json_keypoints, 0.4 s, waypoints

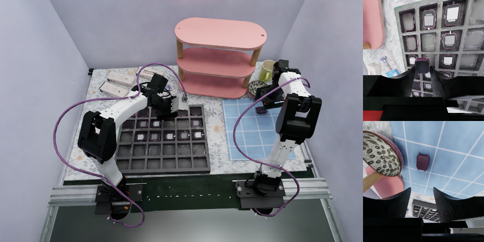R 388 -368 95, 18 -7 -98, -97 -15 -17, 63. L 338 81 110, 15 -51 -85, -98 5 -21, 41. Camera -197 9 938, 51 1 -86, -2 -100 -3
{"right": {"points": [367.0, -359.4, 212.6, 429.2, -361.4, 101.8, 347.8, -373.9, 87.9]}, "left": {"points": [319.6, 142.3, 212.1, 308.5, 82.8, 104.0, 367.9, 80.0, 116.6]}}

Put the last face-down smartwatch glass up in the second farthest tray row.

{"right": {"points": [391.3, -362.8, 186.6, 438.3, -393.4, 72.5, 354.7, -396.5, 69.7]}, "left": {"points": [327.5, 133.6, 198.3, 306.5, 88.5, 86.4, 355.1, 87.5, 88.3]}}
